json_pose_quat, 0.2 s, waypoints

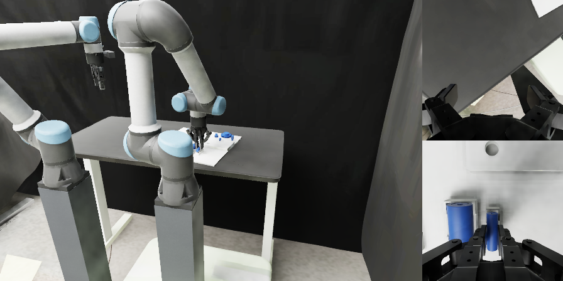R 372 -220 47, 0 0 -100, -18 -98 0, 13. L 330 253 326, 2 1 -100, -67 -74 -3, 85. Camera -807 -576 585, 90 22 -38, 24 -97 -1
{"right": {"position": [0.372, -0.220, 0.047], "rotation": [0.001, 0.996, -0.092, 0.002], "gripper": 0.013}, "left": {"position": [0.330, 0.253, 0.326], "rotation": [0.011, -0.934, 0.357, -0.008], "gripper": 0.085}}

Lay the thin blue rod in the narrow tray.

{"right": {"position": [0.372, -0.221, 0.043], "rotation": [0.001, 0.995, -0.095, 0.002], "gripper": 0.000}}
